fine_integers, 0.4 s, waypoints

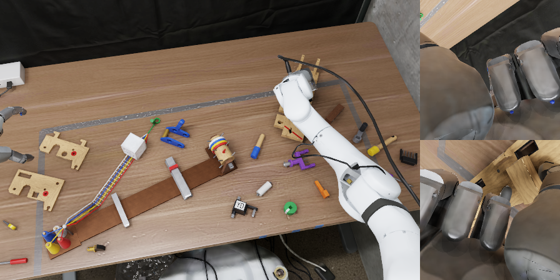R 696 -346 38, -24 -44 -86, -88 47 1, 41, tips -65 -138 234, -62 -189 234, -30 -145 134, -9 -147 130, 10 -154 122. L 557 432 316, 29 -18 -94, 96 7 28, 95, tips -74 115 223, -77 229 222, -30 153 127, -9 155 123, 10 161 115. Camera 47 80 1131, 46 -9 -88, -19 -98 0
69620,-34562,3810,13715,-22823,3604,4062,-6499,-13761,23356,-6179,-18853,23412,-2994,-14454,13422,-897,-14684,13047,996,-15352,12242,55683,43216,31578,19362,20266,982,9500,-7430,11486,22276,-7742,22916,22206,-2982,15291,12708,-900,15475,12345,1035,16050,11513

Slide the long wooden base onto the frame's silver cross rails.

69539,-34559,3208,13823,-22913,3558,2805,-6243,-14303,23243,-5978,-18347,23320,-2993,-14454,13423,-897,-14685,13046,996,-15352,12241,55708,43229,31603,19360,20270,993,9500,-7427,11487,22277,-7742,22917,22206,-2982,15291,12708,-899,15473,12348,1035,16050,11513
